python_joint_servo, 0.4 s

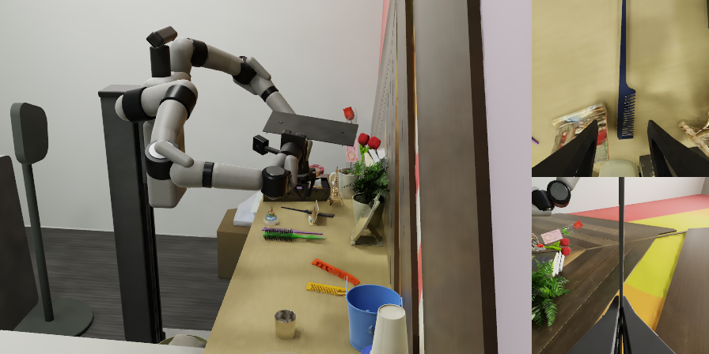R joints -14 64 -8 -98 -16 -76 4, 428 -197 395, 22 95 22, 8 -24 97, 2. L joints -67 38 -91 -77 -81 -40 -15, 431 187 63, 17 -5 -98, 34 94 1, 44. Camera 497 -1751 841, -10 93 -34, 99 11 0
right.servo_j([-0.244, 1.122, -0.134, -1.706, -0.275, -1.328, 0.071])
right.gripper.move(0.002)
left.servo_j([-1.161, 0.663, -1.580, -1.349, -1.415, -0.691, -0.269])
left.gripper.move(0.044)

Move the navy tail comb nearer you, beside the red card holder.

right.gripper.move(0.000)
left.servo_j([-1.075, 0.584, -1.549, -1.211, -1.516, -0.678, -0.198])
left.gripper.move(0.046)
